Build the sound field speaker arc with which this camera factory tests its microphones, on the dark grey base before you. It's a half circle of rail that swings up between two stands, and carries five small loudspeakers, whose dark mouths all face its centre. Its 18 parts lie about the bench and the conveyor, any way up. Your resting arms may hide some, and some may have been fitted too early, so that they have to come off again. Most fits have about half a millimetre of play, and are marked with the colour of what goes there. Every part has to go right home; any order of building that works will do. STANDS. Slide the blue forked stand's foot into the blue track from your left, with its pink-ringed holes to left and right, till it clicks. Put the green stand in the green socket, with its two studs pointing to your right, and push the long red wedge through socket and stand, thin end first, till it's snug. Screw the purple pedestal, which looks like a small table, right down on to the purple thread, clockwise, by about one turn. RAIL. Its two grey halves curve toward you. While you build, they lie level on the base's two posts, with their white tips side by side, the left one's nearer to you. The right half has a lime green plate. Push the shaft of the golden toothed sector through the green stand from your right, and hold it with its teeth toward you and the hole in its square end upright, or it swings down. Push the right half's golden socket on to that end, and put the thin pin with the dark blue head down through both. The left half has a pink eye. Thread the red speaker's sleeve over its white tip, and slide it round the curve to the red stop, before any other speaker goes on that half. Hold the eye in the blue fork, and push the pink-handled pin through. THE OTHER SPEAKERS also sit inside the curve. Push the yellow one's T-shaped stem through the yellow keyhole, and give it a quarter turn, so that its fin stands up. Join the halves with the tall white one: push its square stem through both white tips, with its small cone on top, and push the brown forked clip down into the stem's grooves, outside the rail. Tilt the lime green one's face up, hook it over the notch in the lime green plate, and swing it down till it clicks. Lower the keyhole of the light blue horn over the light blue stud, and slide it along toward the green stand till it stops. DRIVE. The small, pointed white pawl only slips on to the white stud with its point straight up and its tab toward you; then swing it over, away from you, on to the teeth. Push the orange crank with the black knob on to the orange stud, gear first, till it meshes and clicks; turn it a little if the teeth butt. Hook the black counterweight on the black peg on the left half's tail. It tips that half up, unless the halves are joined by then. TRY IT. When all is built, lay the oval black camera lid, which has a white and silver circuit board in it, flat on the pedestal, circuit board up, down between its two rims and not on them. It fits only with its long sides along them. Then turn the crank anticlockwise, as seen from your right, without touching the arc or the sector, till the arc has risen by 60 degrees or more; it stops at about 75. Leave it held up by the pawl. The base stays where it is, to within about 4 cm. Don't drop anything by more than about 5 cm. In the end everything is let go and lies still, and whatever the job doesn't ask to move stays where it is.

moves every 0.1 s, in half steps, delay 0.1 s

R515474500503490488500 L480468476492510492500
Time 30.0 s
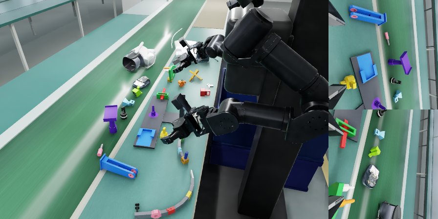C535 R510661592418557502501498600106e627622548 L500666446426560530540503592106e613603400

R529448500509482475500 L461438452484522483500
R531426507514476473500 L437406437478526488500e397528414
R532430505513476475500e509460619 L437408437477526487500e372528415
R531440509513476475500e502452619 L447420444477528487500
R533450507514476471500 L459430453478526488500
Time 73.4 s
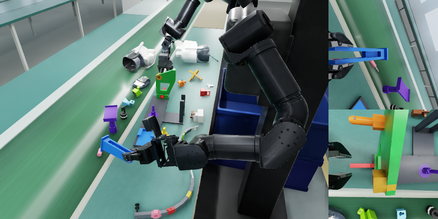C535 R502674579496597474401500516031e557554607 L465665418419546538554530579032e586605379

L502414501455530529490
L500414500456530533490
L502420501457528536490
L500424500460524541490
L500428500464522542490
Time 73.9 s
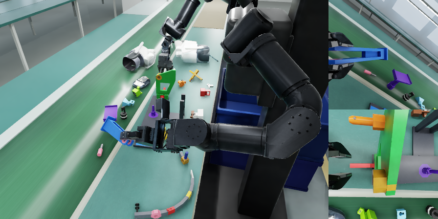C535 R502674579496597474401500516031e557554607 L465644418418538542555572542032e586591368

L500428500465522544490
L498428499466522547490
L498432499468522549490
L498438499472520550490
L500442500474518551490
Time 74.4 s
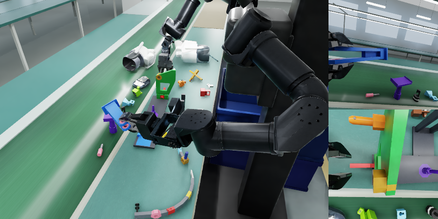C535 R502674579496597474401500516031e557554607 L465626419415516550522597507032e587586366

L501452511475518551490
L501460519475520553490
L503474536479522554490
L504484545481522553490
L507494552483522553490
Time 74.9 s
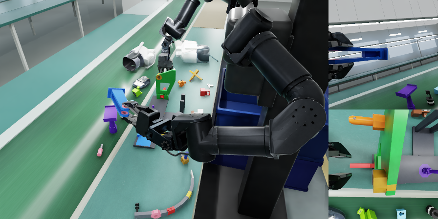C535 R502674579496597474401500516031e557554607 L467616424425489565474595485032e583588366

L508494554485522554490
L507496556485524554490
L505494555485524554490
L504494555487524555490
L504494553487526555490
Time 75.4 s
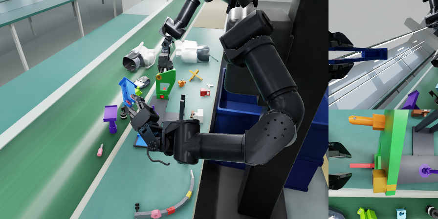C535 R502674579496597474401500516031e557554607 L471616438451470582429569483032e572597369

L504492553487528555490
L503492551489528553490
L502492552489528553490
L502494552488528553490
L503492551488530553490
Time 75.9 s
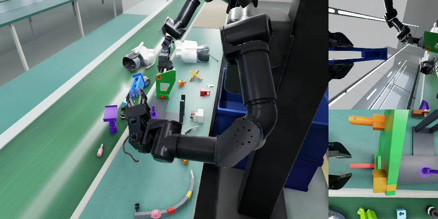C535 R502674579496597474401500516031e557554607 L475617452491467594404526500032e557607376

L503492551488532553490
L501494548488534551490
L502496546488534551490e416498533
L498506537486534550490e414488532
L500518529482536549490
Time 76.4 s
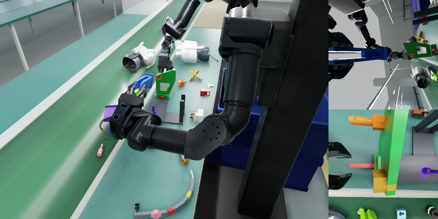C535 R502674579496597474401500516031e557554607 L478618463532485593406484530032e538610385

L493530517481534547490
L496542507477538546490
L495554496471540546490e367388530
L494562492467544551490e371390556
L490568483461548558490e382398573
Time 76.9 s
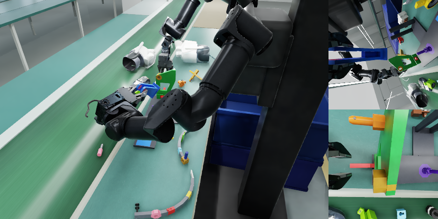C535 R502674579496597474401500516031e557554607 L480626468558511581428461557032e515596391

L487572480458552561490e399414582
L483572479454554562490e419430583
L482562483455550556490e440446573
L483548495463542544490
L490546499465538536490
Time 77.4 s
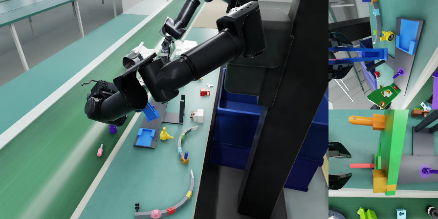C535 R502674579496597474401500516031e557554607 L479644465568560542476464590032e498582406

L491542502466534532490
L493538504467530530490
L495532505472526526490e478456542
L496526505476524520490e480458544
L493518496479520517490
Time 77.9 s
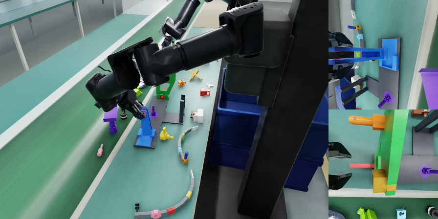C535 R502674579496597474401500516031e557554607 L479656464556583503508491599032e492575416

L496512501486512513490
L497504503494506507490
L499498504e495490511
L497496503e498490508
L494496500
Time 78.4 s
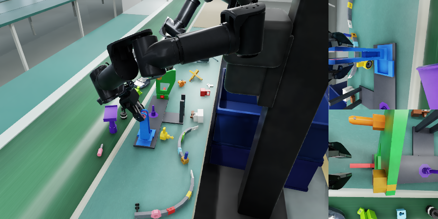C535 R502674579496597474401500516031e557554607 L478658464550586492517500599032e491571420

L496496501
L498498501
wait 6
L498508499
L498516499
L501522498
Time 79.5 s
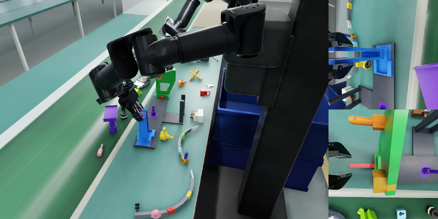C535 R502674579496597474401500516031e557554607 L477659464549587492517500599032e490571421

L502522499
L501516498e498500516
L502512501e498496516
L498508499
L501504502
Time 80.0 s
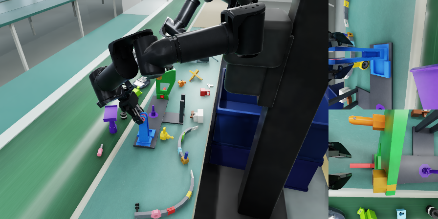C535 R502674579496597474401500516031e557554607 L477663464549587492516500599032e490573424

L503502505
L504502507
L504502507
L504502509
L505500512502500499490
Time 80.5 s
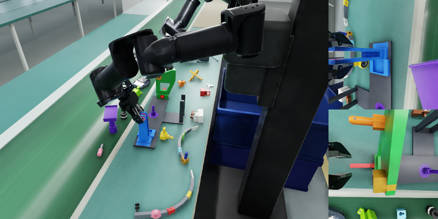C535 R502674579496597474401500516031e557554607 L477663466549587492517500599032e490573426

L506500516
L506500522e498492516
L509500527e497490520
L506500522
L506500522
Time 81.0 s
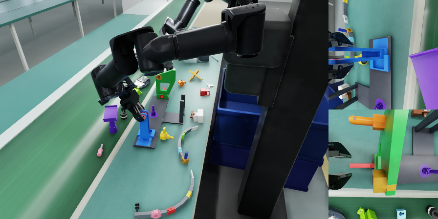C535 R502674579496597474401500516031e557554607 L478663469549587493516499599032e490572428

L506500522
L506500522
L506500522
L506500522
L506500522
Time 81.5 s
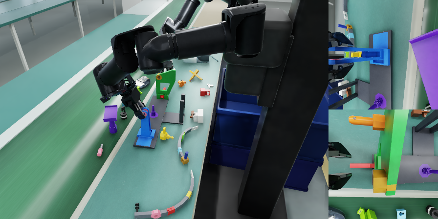C535 R502674579496597474401500516031e557554607 L479663474549587492516499599032e490572431

L506500514
L505500514
L505500514
L506500516
L506500514
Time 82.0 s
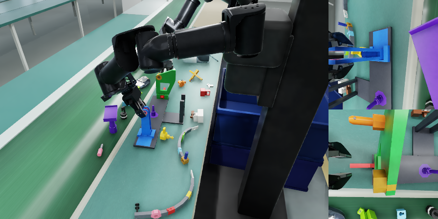C535 R502674579496597474401500516031e557554607 L479663477549587492517500599032e490573433

L505500514
L504502507
L503502503500500500490
L504504501
L504504501
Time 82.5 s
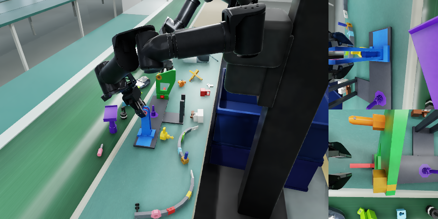C535 R502674579496597474401500516031e557554607 L479663477549587491517501599032e490573434

L504504501
L504504501
L504504501
L504504501
L504504501
L504504501
L504504501
L504504501501498498521
L504504501501498498521
L502504499500500500517
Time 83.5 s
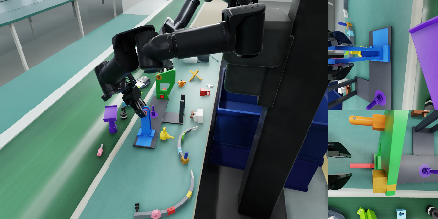C535 R502674579496597474401500516031e557554607 L479663477549587492517500599041e490573434

L501500498500500500505
hold
hold
hold
hold
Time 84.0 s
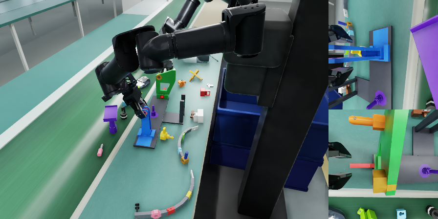C535 R502674579496597474401500516031e557554607 L480663477549587492517500599051e490573434

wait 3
L487476503500500500533
L472452505500500500533
L461436508507496498523
L464430511514492495507
L475440508528480487500
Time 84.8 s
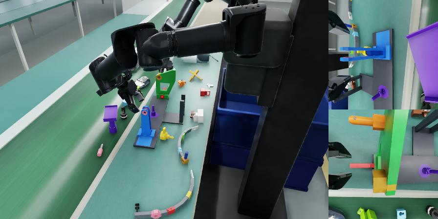C535 R502674579496597474401500516031e557554607 L475653478551586495515497599083e490571433

L484450504539470478500
L489460495542466474500
L494464498542466474500
L494460500543466472500
L494460500543468472500
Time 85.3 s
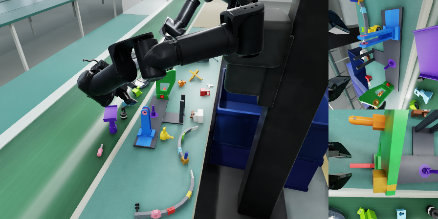C535 R502674579496597474401500516031e557554607 L471639480562568539485461591084e491576422

L496462499543466472500
L494460500541466472500
L496458501541466470500
L498458501541466470500
L496458499540466469500
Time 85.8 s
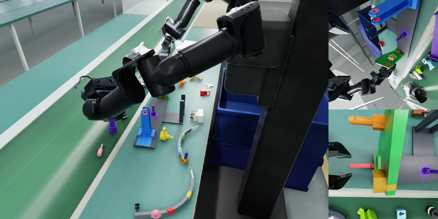C535 R502674579496597474401500516031e557554607 L468626481556530577449439561084e497584411

L496458501540466469500
L496456501540466469500
L496458499538466467500e539526449
L494458498536466466500e541526449
L492454498539464465500
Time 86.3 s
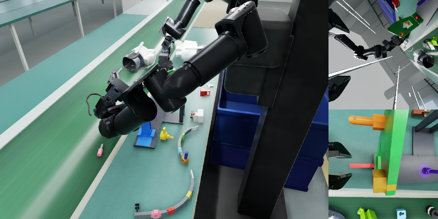C535 R502674579496597474401500516031e557554607 L466614481530487594420443518084e504589400

L492458498537464465500
L494462498535466464500
L486470498535466464500
L477478500535466464500e537540487
L468492502533466463500e539550500
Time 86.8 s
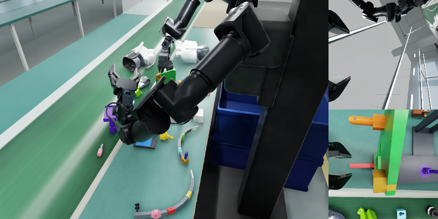C535 R502674579496597474401500516031e557554607 L461603481489453588408472474084e511593393

L457498498533466462500
L458504503534468460500
L457504505534466460500
L463512506532468459500
L467516506530470459500e531546523
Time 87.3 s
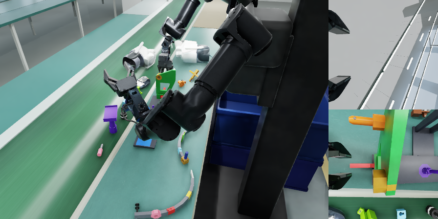C535 R502674579496597474401500516031e557554607 L448602480446442561419515443084e517603396

L480528505529470456500e539550525
L486538498531468455500
L493548502529470456500
L495550505529470456500
L497550503529470454500
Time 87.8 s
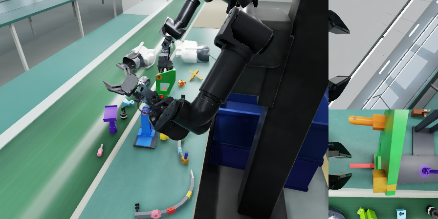C535 R502674579496597474401500516031e557554607 L442611480413458527452557433084e523613404

L497550503527472454500
L497550503528472452500
L497548503528472452500e528530549
L498548506528474452500e526526549
L498552499528474452500
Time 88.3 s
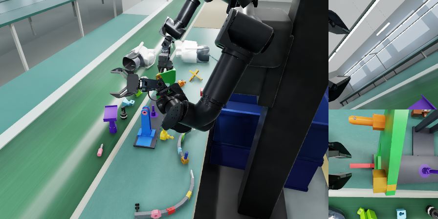C535 R502674579496597474401500516031e557554607 L441624479400496496499582443084e528620415

L496550501526476451500
L495548505526476449500
L495542505526478449500
L495540505524480451500
L495542503524480451500
